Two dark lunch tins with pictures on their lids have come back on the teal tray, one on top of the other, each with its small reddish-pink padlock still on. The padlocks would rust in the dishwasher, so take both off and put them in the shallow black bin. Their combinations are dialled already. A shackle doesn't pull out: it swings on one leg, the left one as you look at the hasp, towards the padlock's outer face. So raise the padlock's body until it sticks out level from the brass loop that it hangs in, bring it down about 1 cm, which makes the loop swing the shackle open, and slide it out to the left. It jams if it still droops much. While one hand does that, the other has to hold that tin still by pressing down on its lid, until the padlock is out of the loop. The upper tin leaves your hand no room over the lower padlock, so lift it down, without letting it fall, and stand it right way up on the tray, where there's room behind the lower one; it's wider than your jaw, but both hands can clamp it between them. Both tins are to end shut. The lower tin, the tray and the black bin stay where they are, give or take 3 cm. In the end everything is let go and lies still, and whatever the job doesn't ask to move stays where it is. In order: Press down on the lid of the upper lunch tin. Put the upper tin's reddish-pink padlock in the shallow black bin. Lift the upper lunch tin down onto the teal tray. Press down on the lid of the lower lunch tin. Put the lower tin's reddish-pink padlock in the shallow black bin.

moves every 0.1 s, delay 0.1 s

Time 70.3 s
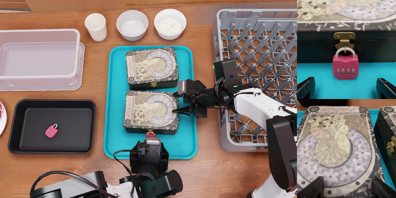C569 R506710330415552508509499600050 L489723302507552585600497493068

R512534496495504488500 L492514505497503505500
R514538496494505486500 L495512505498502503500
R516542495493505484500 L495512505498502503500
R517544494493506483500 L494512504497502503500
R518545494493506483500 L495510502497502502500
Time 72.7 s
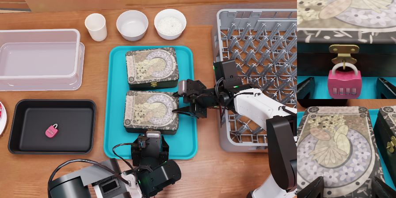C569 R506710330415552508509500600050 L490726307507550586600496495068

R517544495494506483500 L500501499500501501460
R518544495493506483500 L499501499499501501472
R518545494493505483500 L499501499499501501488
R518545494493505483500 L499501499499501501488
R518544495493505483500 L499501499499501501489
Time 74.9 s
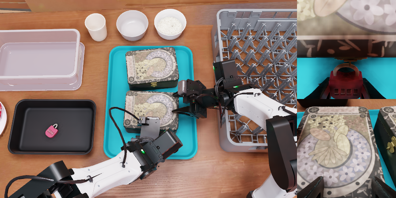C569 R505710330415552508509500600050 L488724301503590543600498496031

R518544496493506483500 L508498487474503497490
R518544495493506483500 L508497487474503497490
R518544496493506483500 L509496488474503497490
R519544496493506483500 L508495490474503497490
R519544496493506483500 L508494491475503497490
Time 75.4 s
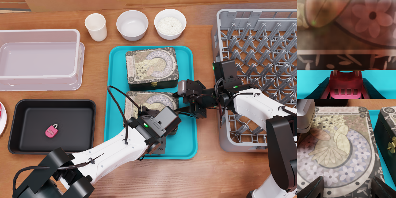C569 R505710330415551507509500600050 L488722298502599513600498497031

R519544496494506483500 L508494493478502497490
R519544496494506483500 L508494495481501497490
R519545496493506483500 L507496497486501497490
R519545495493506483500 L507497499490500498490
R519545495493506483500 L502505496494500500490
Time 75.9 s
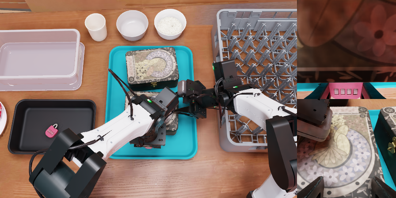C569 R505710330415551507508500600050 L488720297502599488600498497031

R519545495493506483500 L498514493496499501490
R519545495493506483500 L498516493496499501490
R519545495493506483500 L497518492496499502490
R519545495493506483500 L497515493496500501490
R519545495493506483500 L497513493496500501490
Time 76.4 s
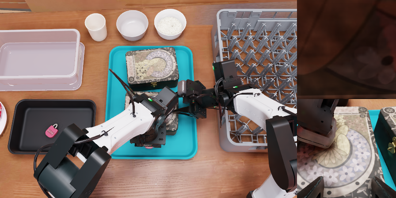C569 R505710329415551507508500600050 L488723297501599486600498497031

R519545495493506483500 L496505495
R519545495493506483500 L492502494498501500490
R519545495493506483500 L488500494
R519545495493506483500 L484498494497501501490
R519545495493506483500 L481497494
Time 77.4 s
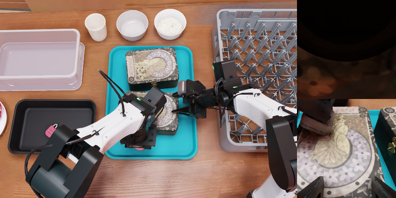C569 R505710329415551507508500600050 L481723296500599484600499496031

R519545495493506483500 L505496506502497499490
R519545495493506483500 L507495508503497498490
R519545495493506483500 L507495509503497498490
R519545495493506483500 L506495507502497499490
R519545495493506483500 L506495507502497499490
R519545495493506483500 L506495508502498499490
R519545495493506483500 L507495508502498498490
R519545495493506483500 L507495508503498498490
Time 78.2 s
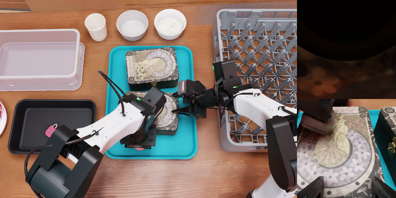C569 R505710329415551507508500600050 L481723296501599485600499497031

R519544496493506483500 L505497506
R519545495493506483500 L503498503
R519545496493506483500 L503498502
R519545496493506483500 L502499501
R519544495493506483500
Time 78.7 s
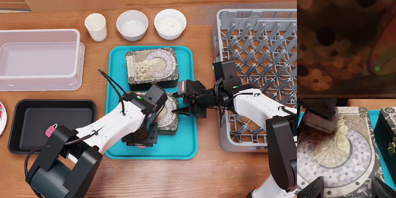C569 R505710329415551507508500600050 L482722298502599486600498499031

R519544496493506483500
R514533498495504487500 L485487493501500500490
R508522501497503492500 L469474486503500500490
R505513502499502495500 L458470489504500500490
R503506502500501498500 L454475496505501500490
R500500503501500500500 L455486500504502502490
R501497503 L453492499502504503490
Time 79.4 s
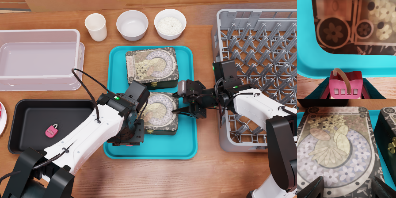C569 R505710330415551507508500600050 L472713298505599492600495504031

R501493503 L453493501502505503490
R501489503 L454493504503505503490
R506481504 L454495503502505503490
R511473506 L453497502502506503490
R514467511506500500500 L454498501502506503490
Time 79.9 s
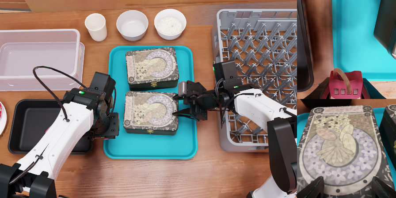C569 R506709326415553504508505600050 L454709303505600496600496506031

R517462515509500501500 L455500501502506503490
R521461515509500502500 L456502502502506502490
R521462514509499502500 L457503502501506502490
R515470514510499502500 L459507504502506502490
R508478514511499501500 L460512506502507502490
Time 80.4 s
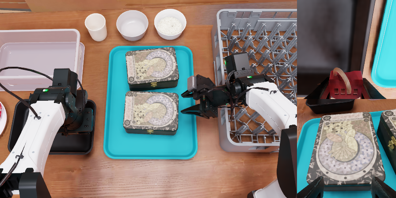C569 R512700326415553503508508599050 L436709307504600501600496508031

R505484511509499501500 L464514504501506502490
R504486511507500501500 L475523499498506501490
R504486511507500501500 L485528497498506501490
R504487511506501500500 L492532492496505501490
R504489509505501500500 L496526487495504500490
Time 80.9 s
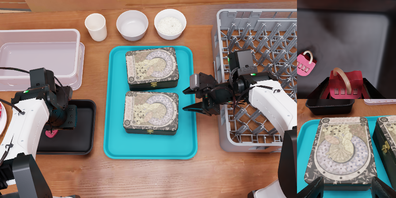C569 R512698328415552505507503600050 L424715313502600507600497505031

R503493505503500500500 L498522487496503500490
R502497502 L499520489497503500490
L500520488496502500490
L500519487495502500490
L500517488496502500490
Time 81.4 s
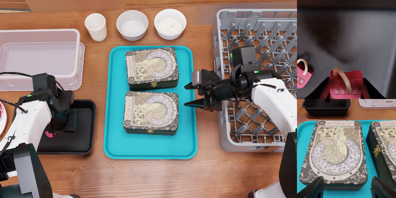C569 R513695330415551507507498600050 L424721312502600506600497503031

L500517488496502500490
L500517488496501500490
L500517487496501500490
L500513487496501500490
L500510487496501500490
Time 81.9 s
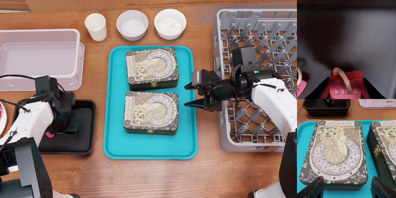C569 R513695330415551507507498600050 L424725312502600506600497503031

L500508489496501500490
L500508489496501500490
L500508489496501500490
L500507489496501500490
L500506490497501500490
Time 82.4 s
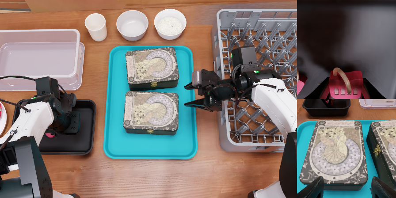C569 R513695330415551507507498600050 L424726311503600505600497503031

L500504494
L500502497
hold
hold
L500500499500500500530
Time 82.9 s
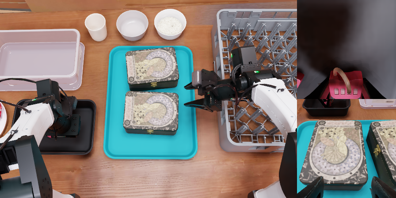C569 R513695330415551507507498600050 L424727309502600503600497502031

L500500499500500500530
L500500500500500500519
hold
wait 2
L500483501
L500466502
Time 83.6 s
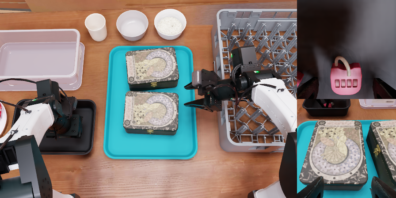C569 R513695330415551507507498600050 L424727309503600502600497502060

L498450508
L496439520508500502500
L496438520509500502500
L497441516507500502500
L498458513507500501500
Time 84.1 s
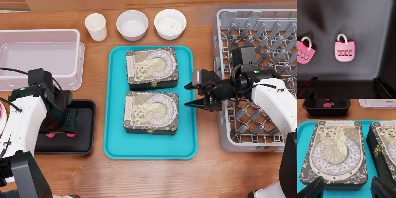C569 R513695330415551507507498600050 L424713308504600497600496502060

L498474512507500501500
L500485507505500501500
L500487506504500501500
L500487506504500501500
L500487506504500501500
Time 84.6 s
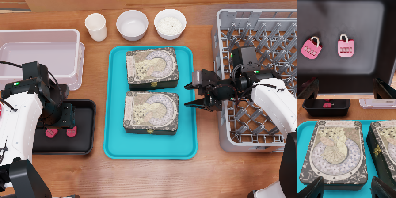C569 R513695330415551507507498600050 L423705310503600499600497502060

L500489506504500501500
L500492504503500500500
L500496502
hold
hold
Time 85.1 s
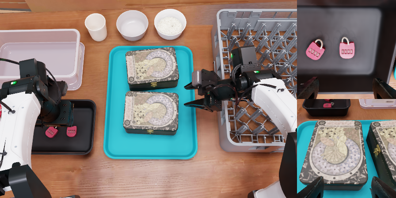C569 R513695330415551507507498600050 L423702311502600503600498502060

hold
hold
hold
hold
hold
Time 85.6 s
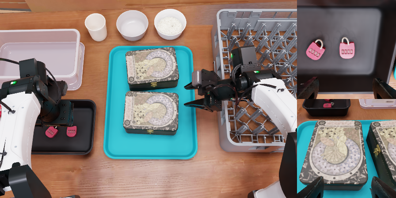C569 R513695330415551507507498600050 L423702311502600503600498502060

hold
hold
hold
hold
hold
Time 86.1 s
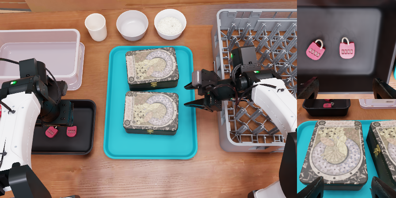C569 R513695330415551507507498600050 L423702311502600503600498502060

hold
hold
hold
hold
hold
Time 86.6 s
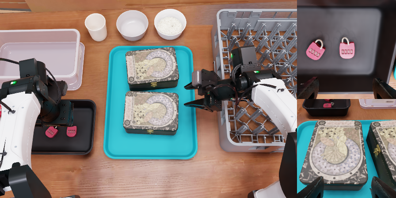C569 R513695330415551507507498600050 L423702311502600503600498502060

done
